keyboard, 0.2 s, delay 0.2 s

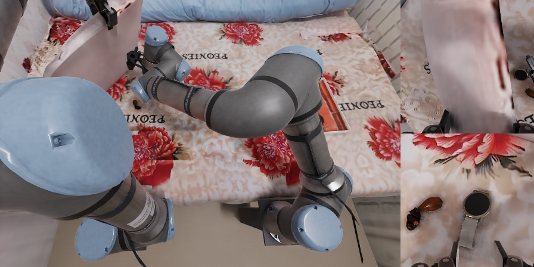R -251 670 555, -36 93 7, 16 -1 99, 43. L -338 376 602, -31 92 25, 72 40 -58, 63. Camera 739, 2 91 41, 100 -2 0

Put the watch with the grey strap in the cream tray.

R> a1 z20 L> x40
